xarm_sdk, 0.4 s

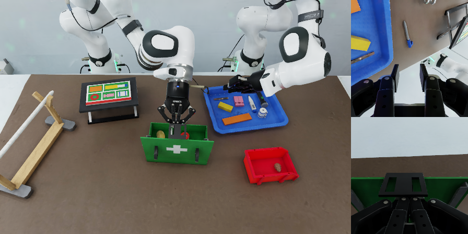R 619 -15 205, 85 -7 -53, -8 -100 0, 0. L 389 201 169, -34 -68 -65, 18 -72 67, 34. Camera 1034 -25 847, -60 1 -80, 1 100 1
right.set_servo_cartesian([619.0, -15.0, 204.6, 179.7, -58.0, -4.4])
right.set_gripper_position(0)
left.set_servo_cartesian([388.7, 201.4, 168.7, 134.2, 21.5, -6.8])
left.set_gripper_position(326)

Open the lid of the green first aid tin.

right.set_servo_cartesian([647.3, -10.1, 227.2, 180.2, -54.5, -4.3])
left.set_servo_cartesian([388.6, 201.4, 168.7, 134.2, 21.5, -6.9])
left.set_gripper_position(328)
